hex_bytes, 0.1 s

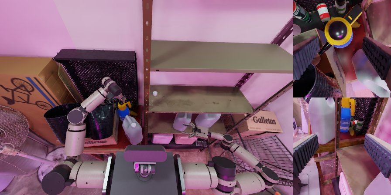R 321 891 398, -90 26 34, 33 -8 94, 63. L -200 790 594, 7 96 27, 96 0 -26, 60. Camera 1147, 2 78 62, 100 -3 0

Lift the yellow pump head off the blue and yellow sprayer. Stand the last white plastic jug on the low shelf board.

8087318E38E87597E329383B7AE8117F57EB804364
